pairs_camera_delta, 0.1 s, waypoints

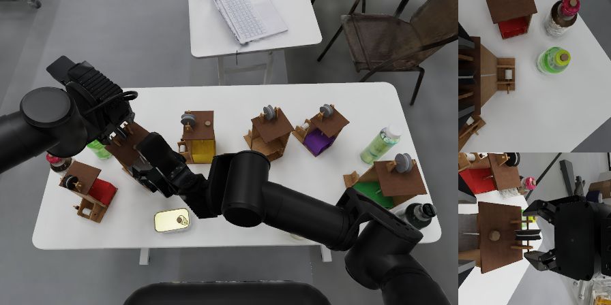R -191 18 695, -65 -30 70, 66 -68 32, 62. L -276 -56 724, -17 30 94, 60 -72 34, 62. Camera 875, -2 -43 -90

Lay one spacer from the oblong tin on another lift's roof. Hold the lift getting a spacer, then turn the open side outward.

R: position x=+10 y=+27 z=+17 rotation rx=+0.6 ry=+0.4 rz=+1.2 grip=+6 | L: position x=-18 y=-16 z=+3 rotation rx=+0.4 ry=-3.5 rz=-7.2 grip=-41
